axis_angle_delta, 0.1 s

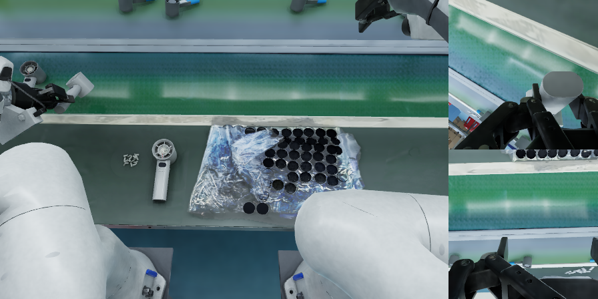R 347 -274 396, 47 2 -88, 2 100 3, 88. L 451 451 91, 57 -39 -72, -7 85 -51, 34. Camera -123 -9 717, 56 2 -83, 2 -100 -1

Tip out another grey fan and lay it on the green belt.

left position: 4.1 3.4 -0.8; rotation: 0.72 -0.70 0.00 15.6; gripper: 0.0
